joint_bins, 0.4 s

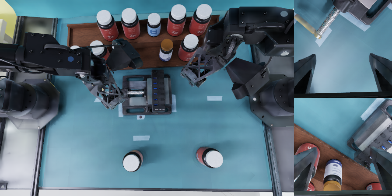R joints -8 -4 11 0 83 -138, 48 -139 209, -1 0 -100, -64 77 0, 66. L joints 2 -4 19 0 74 -37, 8 142 160, 1 2 -100, -78 -62 -2, 66. Camera -133 4 676, 22 3 -97, -1 -100 -3

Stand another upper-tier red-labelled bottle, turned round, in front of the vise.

105 139 115 128 130 124 241 148 124 133 127 128 170 240
